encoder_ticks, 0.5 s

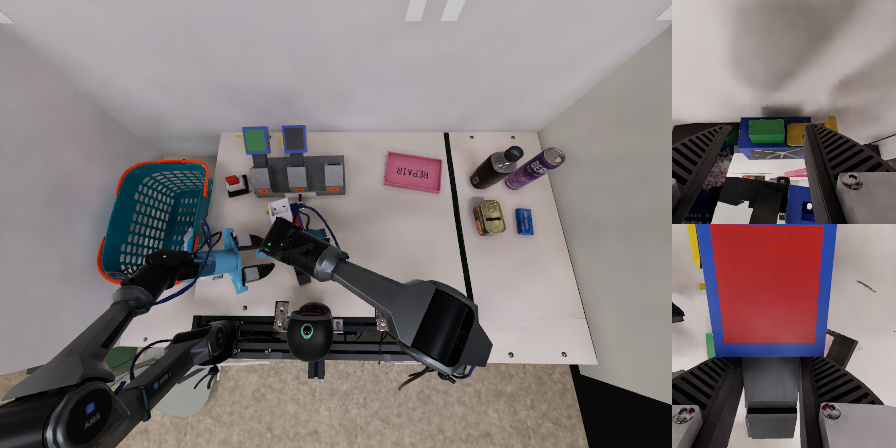R joints 60 115 -94 -6 64 45, 236 84 78, 17 10 -98, 33 -94 -4, 36. L joints 11 77 -24 -56 51 -56, 208 173 43, 23 -61 -76, 94 34 2, 49. Camera 111 -27 698, 28 1 -96, 1 -100 -1
2727,3353,980,1977,2780,2559,36,2176,2919,1778,1413,2628,1411,49

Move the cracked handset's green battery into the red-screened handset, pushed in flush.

2727,3353,980,1977,2780,2559,0,2174,2919,1782,1400,2639,1411,50
